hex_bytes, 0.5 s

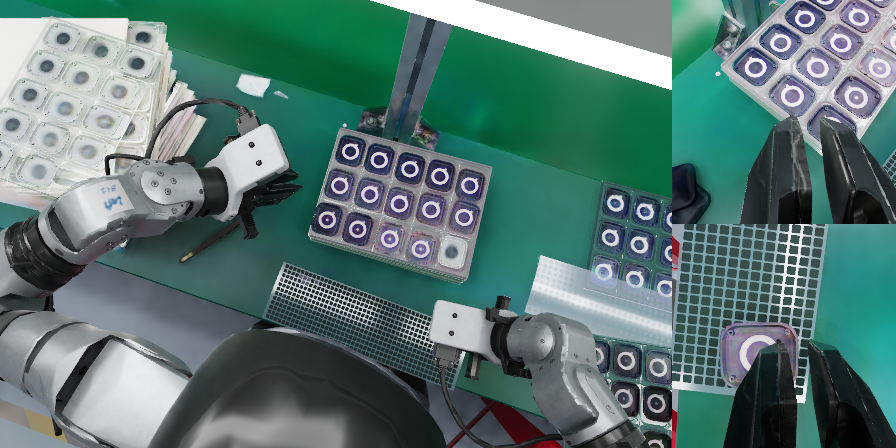R 153 693 9, -41 91 9, 23 0 97, 10. L -51 573 178, 70 65 29, 39 -1 -92, 10. Camera 720, 0 98 22, 100 0 0

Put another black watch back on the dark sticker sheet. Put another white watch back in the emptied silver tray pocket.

81D7FF7CB800800800E277817436DC8C6820761E4D
